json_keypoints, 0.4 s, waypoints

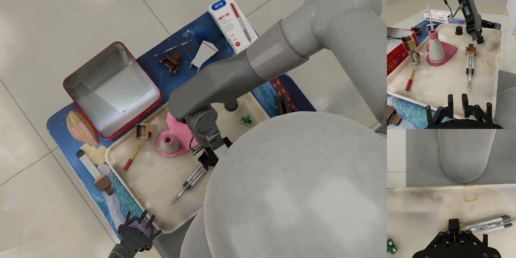R 155 -44 50, -43 -1 -90, -3 100 0, 0. L 149 181 64, 38 -86 -34, -92 -40 0, 15. Camera 107 74 1241, 13 -9 -99, -59 -81 0
{"right": {"points": [206.3, -42.7, 158.2, 155.2, -53.9, 49.8, 154.5, -34.0, 49.8]}, "left": {"points": [103.3, 284.3, 104.4, 132.9, 174.0, 63.7, 164.6, 187.9, 63.8]}}

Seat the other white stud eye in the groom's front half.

{"right": {"points": [201.3, -42.5, 145.6, 151.9, -55.1, 36.5, 150.7, -35.1, 36.6]}, "left": {"points": [103.1, 284.5, 104.2, 133.1, 174.4, 63.6, 164.2, 188.1, 63.7]}}
